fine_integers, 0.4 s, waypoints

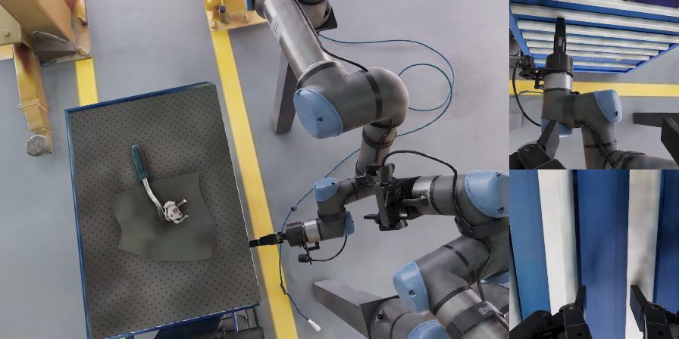R 311 185 -166, 98 0 -20, 20 0 98, 42. L 36 143 169, 40 -20 -89, 1 -97 22, 88. Camera 314 215 995, -5 -23 -97, -98 21 0
31080,18516,-16626,13579,13497,11079,4157,3574,14342,16897,28596,760,5914,8754

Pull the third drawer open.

30127,18555,-17868,13570,13501,11079,4187,3536,14372,13126,28612,744,5883,8760
